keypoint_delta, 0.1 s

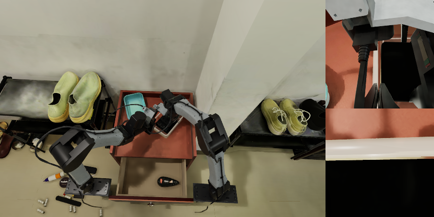R 46 941 453, -17 98 4, 63 8 77, 90. L -29 894 447, 54 56 62, 79 -8 -61, 4. Camera 1345, 2 86 50, 100 -2 0

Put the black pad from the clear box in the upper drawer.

R501497500527504535476496473 L500500500496500503504500497
